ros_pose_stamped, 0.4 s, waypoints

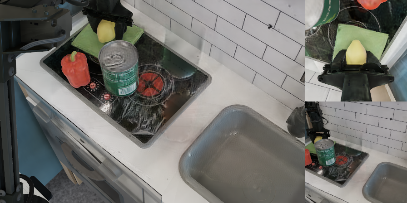R 360 178 30, 2 1 -100, -36 93 0, 36. Camera 23 -205 578, 41 33 -85, 63 -78 0
pose: {position: {x: 0.3599, y: 0.1780, z: 0.0295}, orientation: {x: -0.181, y: 0.983, z: 0.004, w: 0.009}}
gripper: {position: 0.0356}

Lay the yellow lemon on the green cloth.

pose: {position: {x: 0.3582, y: 0.1807, z: 0.0303}, orientation: {x: -0.180, y: 0.984, z: 0.006, w: 0.001}}
gripper: {position: 0.0291}
